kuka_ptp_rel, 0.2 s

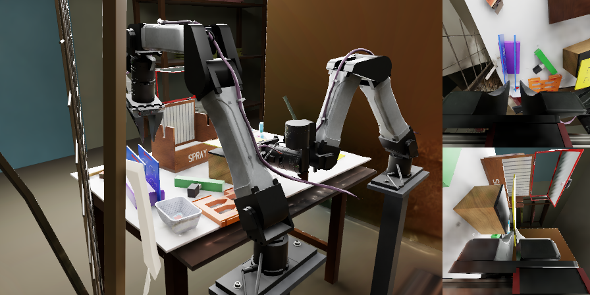R joints 70 125 52 71 68 -84, 299 15 112, 100 4 -1, 1 -6 100, 3. L joints -4 121 123 -77 4 12, 427 278 169, 25 -8 -96, -29 -96 0, 24. Camera -345 777 427, 68 -67 -31, -71 -71 -1

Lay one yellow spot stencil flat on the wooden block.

R: PTP_REL {A1 -0.01, A2 0.02, A3 -0.16, A4 0.58, A5 -0.03, A6 -0.11}
R: GRIP(0.0)
L: GRIP(23.6)
